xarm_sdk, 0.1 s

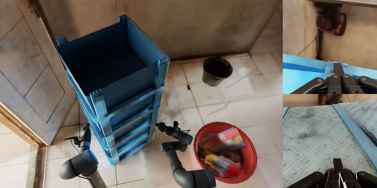R 716 -24 305, 35 92 -17, -12 -13 -98, 0. L 624 548 231, 96 24 -14, 10 19 98, 0. Camera 3 4 1845, 54 8 -84, 19 -98 3
right.set_servo_cartesian([716.5, -24.1, 305.2, -99.7, 3.8, -21.4])
right.set_gripper_position(4)
left.set_servo_cartesian([624.3, 548.4, 230.9, 98.2, 9.0, 105.1])
left.set_gripper_position(0)

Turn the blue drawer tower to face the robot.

right.set_servo_cartesian([700.0, -20.4, 310.2, -100.2, 3.6, -24.3])
right.set_gripper_position(0)
left.set_servo_cartesian([642.0, 551.6, 232.7, 98.8, 9.3, 102.3])
